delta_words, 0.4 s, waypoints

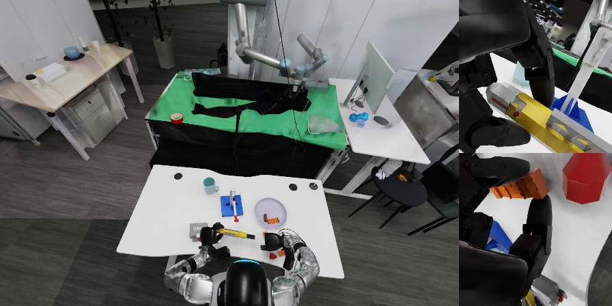R 245 1140 326, 4 98 22, -97 9 -24, 23, tips -9 70 130, -8 102 129, -48 45 62. L -16 1075 382, 51 70 50, -10 63 -77, 27, tips 5 -71 131, 6 -103 130, -40 -46 63. Camera 1163, 2 75 66, 100 -2 0

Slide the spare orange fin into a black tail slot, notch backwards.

R left 35 up 38 near 9 tipnear 2 cw 12 tipleft 9 close 23t500500500i500500500 L right 0 tipaway 0 close 27t500500500i500499500
